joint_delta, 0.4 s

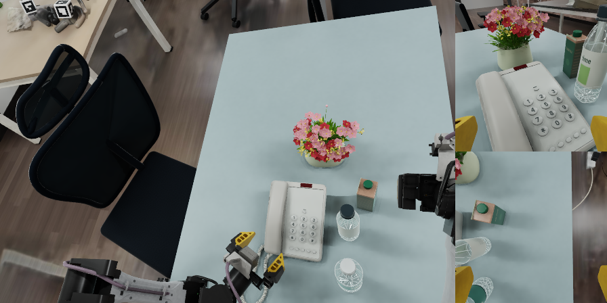R joints -12 76 98 -85 -6 -10, 269 -345 318, 47 2 -88, 1 -100 -2, 94. L joints -85 80 19 44 -54 -13, 162 15 151, 86 -49 -16, -50 -87 -3, 84. Camera 3 -203 974, 43 37 -82, 18 -93 -33

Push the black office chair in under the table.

L632321418395612498501
